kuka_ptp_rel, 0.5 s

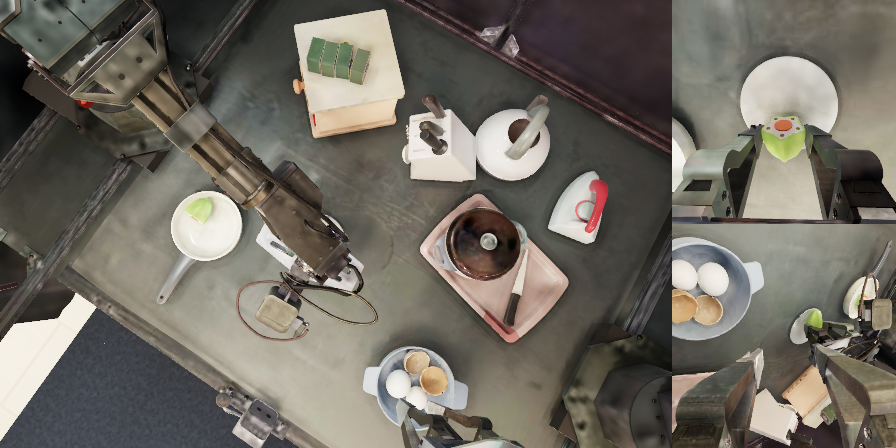R joints 40 -17 38 -31 45 -48, -161 -151 186, 0 57 -82, -27 79 55, 41. L joints -10 25 8 0 66 77, -61 78 32, -1 15 -99, 8 -99 -15, 36. Camera -101 1 726, 14 9 -99, 53 -84 0

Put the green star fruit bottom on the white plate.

R: GRIP(41.8)
L: PTP_REL {A1 -0.01, A2 0.03, A3 -0.19, A4 0.02, A5 -0.13, A6 -0.09}
L: GRIP(33.5)
